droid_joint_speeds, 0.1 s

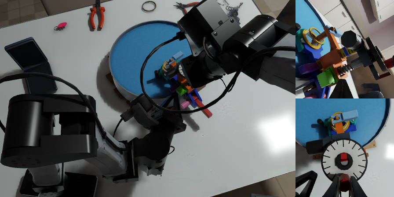R joints 49 89 82 -55 8 13, 269 -30 210, 41 25 -88, 55 -84 2, 12. L joints -76 106 23 76 -64 -63, 229 18 137, 98 -19 -5, -6 -53 84, 0. Camera -88 -1 737, 46 12 -88, 13 -99 -7

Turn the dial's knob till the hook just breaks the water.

[0.00, -0.02, -0.01, 0.00, 0.00, 0.00, 0.89, 0.00, 0.00, 0.00, 0.00, 0.00, 0.00, 1.00]
